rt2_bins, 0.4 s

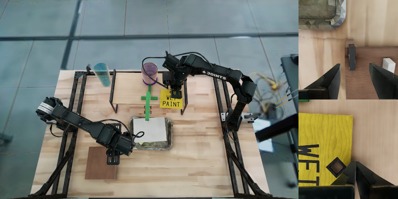R 175 -123 162, 1 25 -97, 100 -3 0, 0. L -135 164 135, 2 -1 -100, -100 -1 -2, 35. Camera -300 -7 1038, 42 1 -91, 0 -100 -1

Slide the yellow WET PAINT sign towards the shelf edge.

0 118 128 128 128 128 128 255 128 128 128 128 128 128 141
